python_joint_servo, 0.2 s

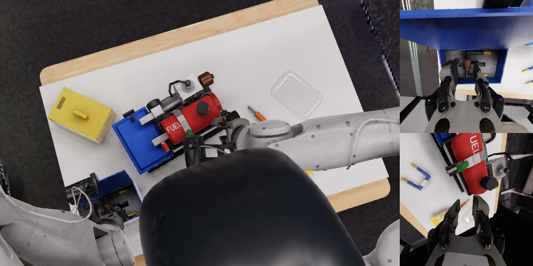R joints -19 -41 -8 -125 -56 5 65, 342 -96 177, 42 21 -88, 91 -15 40, 28. L joints -6 -68 69 -122 -85 24 56, 252 217 73, 42 4 -90, 12 -99 1, 29. Camera 140 21 1270, 19 -6 -98, -29 -96 0
right.servo_j([-0.337, -0.708, -0.133, -2.183, -0.973, 0.083, 1.133])
right.gripper.move(0.028)
left.servo_j([-0.105, -1.188, 1.213, -2.122, -1.476, 0.414, 0.970])
left.gripper.move(0.029)

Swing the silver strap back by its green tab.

right.servo_j([-0.322, -0.723, -0.175, -2.209, -1.080, 0.018, 1.086])
left.servo_j([-0.198, -1.158, 1.217, -2.219, -1.498, 0.441, 0.973])
left.gripper.move(0.030)
